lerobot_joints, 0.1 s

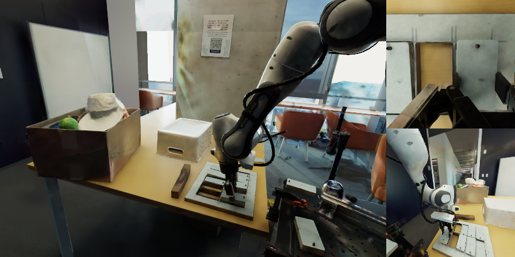R joints -14 47 0 -111 -10 145 -15, 515 -141 50, -24 -4 -97, -17 98 0, 49. Camera 352 525 559, 46 -83 -32, -86 -50 5
{"j1.pos": -13.7, "j2.pos": 46.6, "j3.pos": -0.1, "j4.pos": -111.0, "j5.pos": -9.8, "j6.pos": 145.4, "j7.pos": -14.8, "grip.pos": 55}

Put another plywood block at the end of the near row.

{"j1.pos": -13.5, "j2.pos": 47.6, "j3.pos": -0.2, "j4.pos": -110.0, "j5.pos": -9.8, "j6.pos": 145.2, "j7.pos": -14.5, "grip.pos": 10}
